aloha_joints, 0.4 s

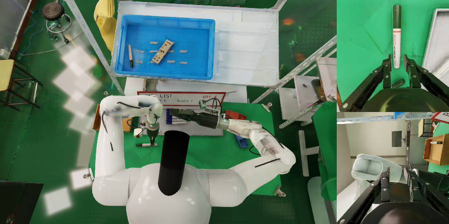R joints 74 -31 -78 72 3 -68 52, 358 -17 324, 24 97 0, 0 0 -100, 33. L joints -117 83 112 -78 77 78 111, 243 104 29, -26 7 -96, 97 6 -25, 29. Camera 32 10 1247, 33 -1 -94, 1 -100 1
[-2.039, 1.441, 1.958, -1.355, 1.337, 1.359, 1.935, 0.30, 1.300, -0.534, -1.370, 1.261, 0.047, -1.181, 0.905, 0.35]

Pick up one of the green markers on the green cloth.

[-1.989, 1.436, 1.928, -1.356, 1.391, 1.369, 1.921, 0.00, 1.300, -0.534, -1.370, 1.261, 0.047, -1.181, 0.905, 0.35]
